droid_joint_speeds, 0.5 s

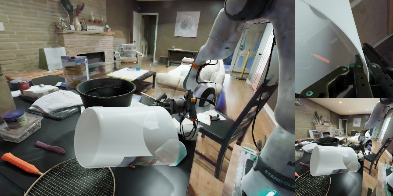R joints -24 26 -9 -141 89 78 -41, 467 32 221, 47 87 14, 46 -38 80, 7. Camera 159 505 522, 52 -74 -41, -80 -59 6

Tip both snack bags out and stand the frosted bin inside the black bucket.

[0.03, -0.11, 0.00, -0.05, 0.02, 0.03, 0.02, 1.00]
